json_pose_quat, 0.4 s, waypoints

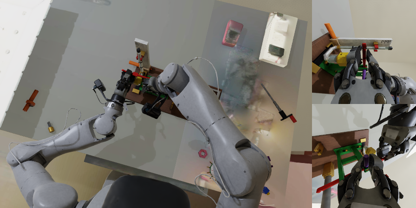R 476 107 182, 1 48 -88, 7 88 48, 13. L 524 201 175, 100 -8 -3, 3 0 100, 10. Camera 242 4 1031, 21 6 -98, 26 -97 0
{"right": {"position": [0.476, 0.107, 0.182], "rotation": [0.005, -0.032, -0.969, -0.246], "gripper": 0.013}, "left": {"position": [0.524, 0.201, 0.175], "rotation": [0.514, 0.527, 0.486, 0.471], "gripper": 0.010}}

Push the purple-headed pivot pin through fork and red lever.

{"right": {"position": [0.481, 0.104, 0.183], "rotation": [0.001, -0.031, -0.968, -0.250], "gripper": 0.025}, "left": {"rotation": [0.514, 0.528, 0.486, 0.470], "gripper": 0.022}}
